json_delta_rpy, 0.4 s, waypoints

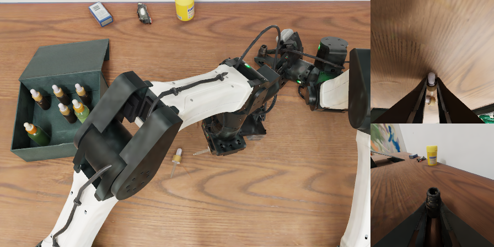R 543 -144 19, 61 75 -25, 78 -63 -2, 22. L 286 -24 17, -7 17 -98, -94 -35 1, 19. Camera 6 -4 711, 44 7 -90, 5 -100 -5

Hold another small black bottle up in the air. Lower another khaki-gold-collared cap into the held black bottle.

{"right": {"position": {"x": -10.0, "y": -0.5, "z": 40.0}, "rotation": {"roll": 0.2, "pitch": 0.1, "yaw": 0.3}, "grip": 0.10}, "left": {"position": {"x": -0.5, "y": 10.0, "z": 30.0}, "rotation": {"roll": 0.2, "pitch": 0.2, "yaw": 0.4}, "grip": 0.07}}
